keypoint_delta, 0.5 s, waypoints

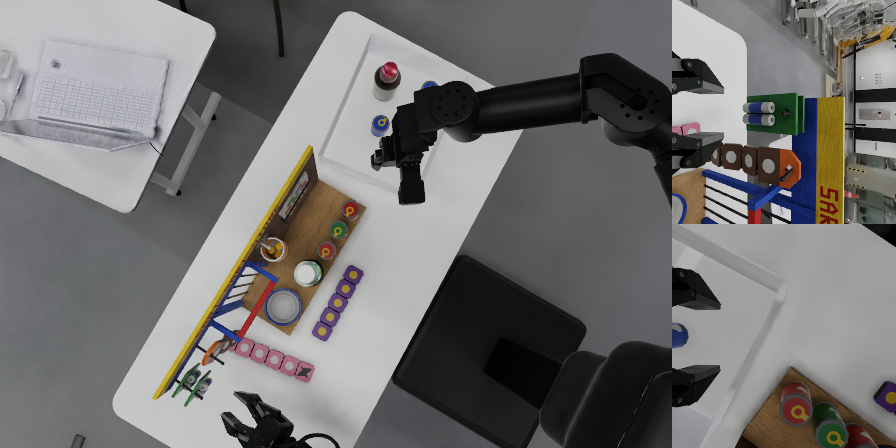R 131 1031 238, -7 100 -5, -99 -7 -9, 56. L -197 925 -277, -77 45 45, 51 -1 86, 40. Camera 1151, 0 100 9, 100 0 0

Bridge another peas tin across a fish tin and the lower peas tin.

R560519567494491579520508491 L500500500502500504498500496
